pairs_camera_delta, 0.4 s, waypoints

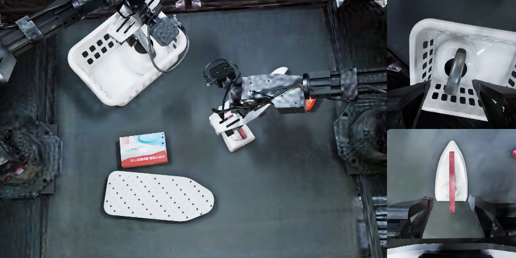R 111 -17 857, 2 24 97, 86 -49 11, 52. L -125 -243 854, 4 17 98, -62 77 -11, 62. Camera 927, -1 -24 -97

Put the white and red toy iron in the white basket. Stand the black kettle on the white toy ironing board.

R: position x=-1 y=+0 z=-1 rotation rx=+0.0 ry=-0.3 rz=+0.1 grip=-1 | L: position x=-21 y=-16 z=+9 rotation rx=-3.8 ry=+0.1 rz=+11.2
